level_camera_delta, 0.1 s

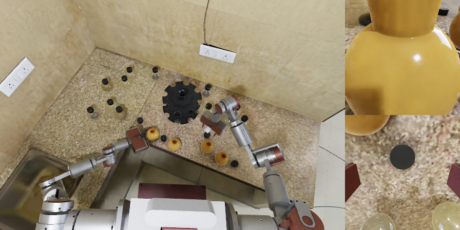R 258 1207 485, 0 100 0, -75 0 66, 83. L -102 1262 474, 84 31 44, 47 -2 -88, 84. Camera 1300, 2 90 44, 100 -2 0

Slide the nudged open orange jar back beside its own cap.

R500500500500500500501 L501500500500500500494
